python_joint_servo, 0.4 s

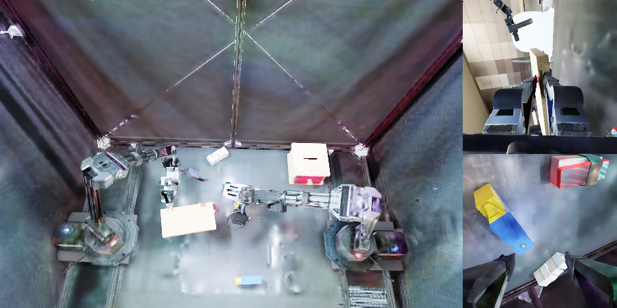R joints -15 16 13 -28 34 -77, 186 5 94, 38 39 -84, 4 90 43, 54. L joints 54 21 25 -46 109 62, 85 227 151, -97 -12 -21, 21 -2 -98, 6. Camera -226 22 1221, 45 -1 -89, 2 -100 2
right.servo_j([-0.257, 0.273, 0.229, -0.496, 0.595, -1.351])
right.gripper.move(0.054)
left.servo_j([0.945, 0.371, 0.436, -0.802, 1.903, 1.080])
left.gripper.move(0.006)

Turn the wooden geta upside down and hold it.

right.servo_j([-0.183, 0.247, 0.351, -1.182, 0.493, -0.503])
right.gripper.move(0.057)
left.servo_j([0.976, 0.369, 0.439, -0.806, 1.900, 1.079])
left.gripper.move(0.000)
